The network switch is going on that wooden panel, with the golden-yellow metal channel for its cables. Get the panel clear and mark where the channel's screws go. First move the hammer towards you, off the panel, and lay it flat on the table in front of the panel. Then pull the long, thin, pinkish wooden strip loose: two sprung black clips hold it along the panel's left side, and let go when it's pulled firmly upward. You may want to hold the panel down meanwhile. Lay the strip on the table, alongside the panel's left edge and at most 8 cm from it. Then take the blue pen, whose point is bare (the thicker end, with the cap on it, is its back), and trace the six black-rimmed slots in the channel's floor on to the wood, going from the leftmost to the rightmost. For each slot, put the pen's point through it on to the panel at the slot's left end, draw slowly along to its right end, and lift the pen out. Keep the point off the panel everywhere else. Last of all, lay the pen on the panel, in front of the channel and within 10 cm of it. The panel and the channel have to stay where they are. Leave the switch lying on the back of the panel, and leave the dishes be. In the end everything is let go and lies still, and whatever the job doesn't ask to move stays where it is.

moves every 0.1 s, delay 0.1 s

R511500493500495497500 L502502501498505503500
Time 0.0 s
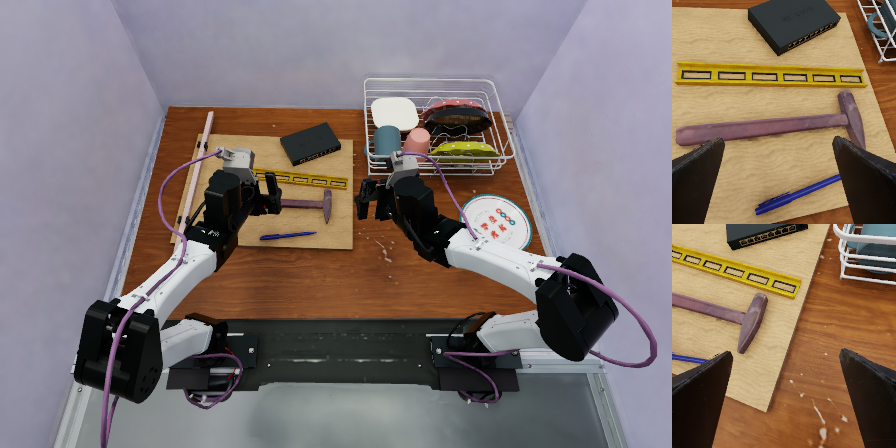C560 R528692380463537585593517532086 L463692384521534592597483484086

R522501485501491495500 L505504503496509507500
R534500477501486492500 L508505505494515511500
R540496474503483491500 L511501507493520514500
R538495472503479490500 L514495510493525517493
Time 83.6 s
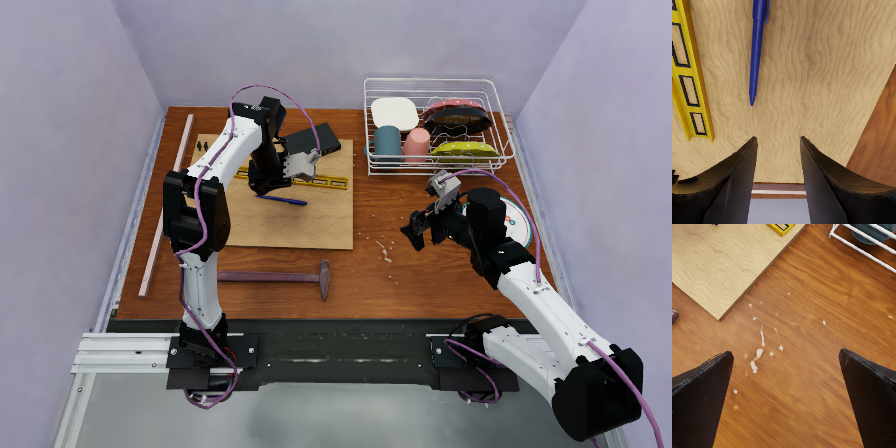C560 R553692365443544570577500563085 L462707391516599504503503400033

L506484484496494482500
L508489488497496488500
L509493493497498493500
L507496493497498495500
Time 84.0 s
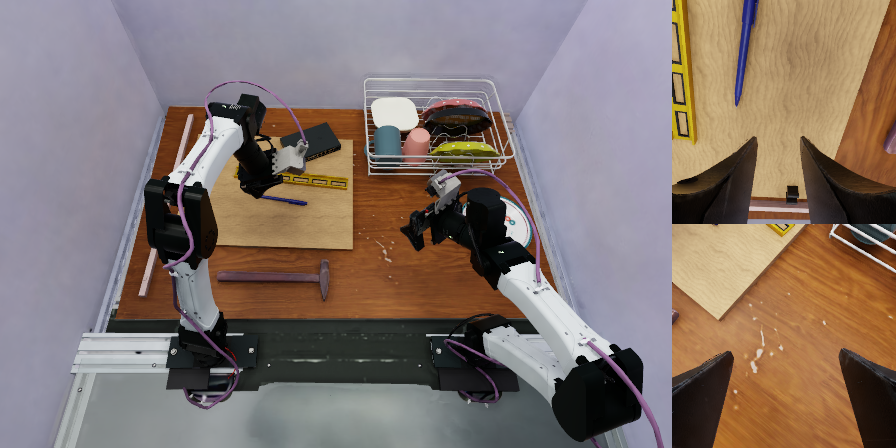C560 R553692365443544570577500563085 L461703387530595504508501400033

L505496494497498496500
L504496494498498497500
L503496495498499497500
L502496495
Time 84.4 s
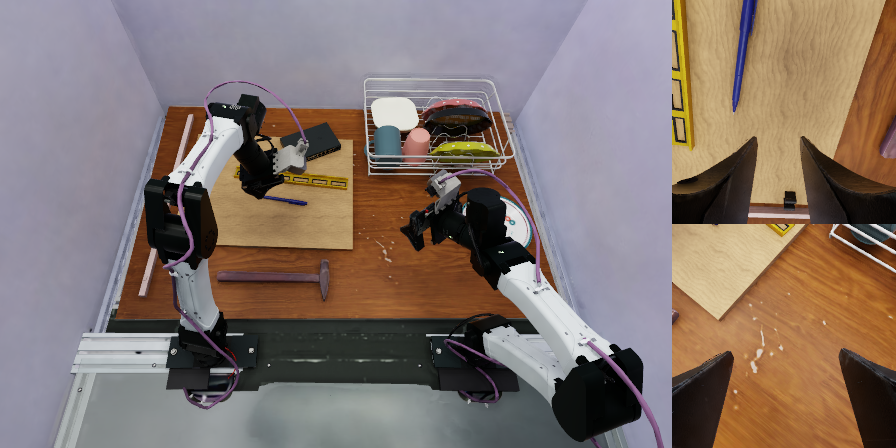C560 R553692365443544570577500563085 L462703387532595503509500400033

L501497496
L500497498
L499497500
hold
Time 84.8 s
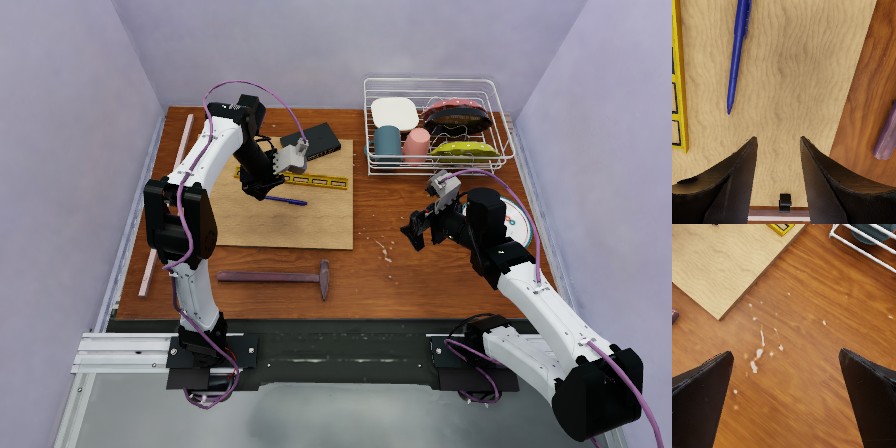C560 R553692365443544570577500563085 L463702386534594502510498400033

hold
L499499502
L499499502
L499499502
L499499502
L499499502
L500499502
L500499502
L500499502
L500499502
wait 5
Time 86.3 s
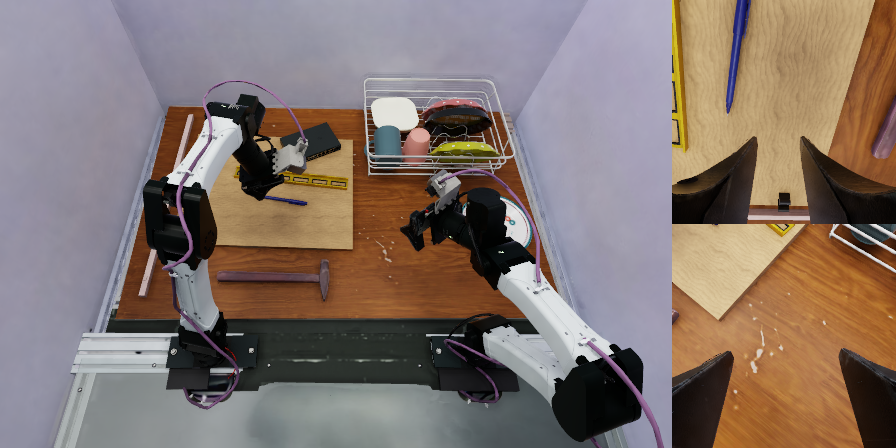C560 R553692365443544570577500563085 L463702385534594501510498401033

hold
hold
hold
hold
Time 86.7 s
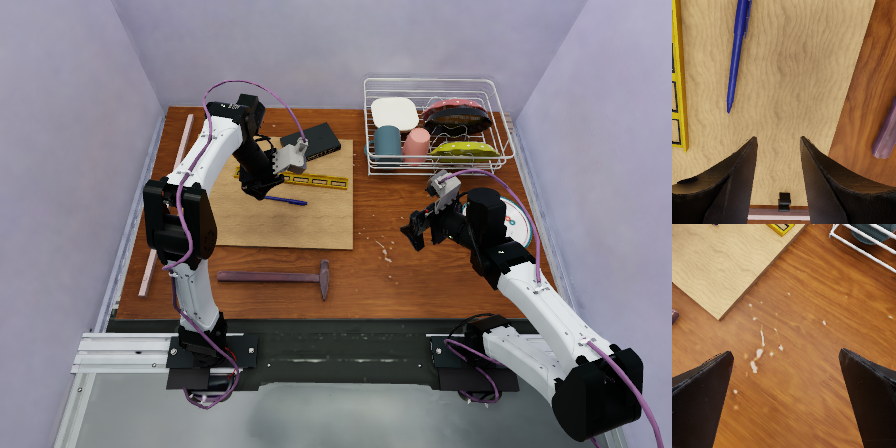C560 R553692365443544570577500563085 L463702386534594502510498400033

hold
hold
hold
hold
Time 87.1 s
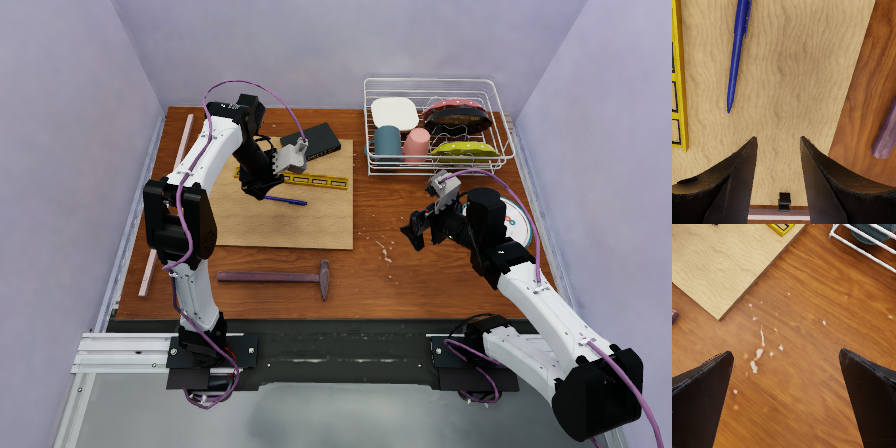C560 R553692365443544570577500563085 L463702386534594502510498400033

done
